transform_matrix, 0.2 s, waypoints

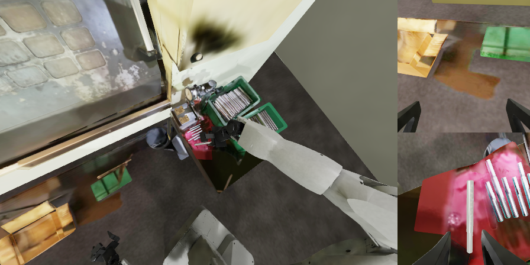R 553 -481 92, 19 25 -95, 80 -60 0, 32. L 606 300 -295, 80 11 -59, 2 -99 -16, 89. Base. Head -50 31. Camera 574 -214 788, 7 -35 -93, -72 -66 20
right matrix: 0.569 0.801 0.187 0.553 0.761 -0.599 0.251 -0.481 0.313 0.000 -0.950 0.092; gripper: 0.032
left matrix: 0.596 0.025 0.803 0.606 -0.113 -0.987 0.114 0.300 0.795 -0.159 -0.585 -0.295; gripper: 0.089
base: 0.000 0.000 0.000
head: -0.876 0.549

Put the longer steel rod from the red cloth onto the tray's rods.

right matrix: 0.571 0.799 0.187 0.553 0.761 -0.601 0.246 -0.483 0.309 0.002 -0.951 0.091; gripper: 0.033
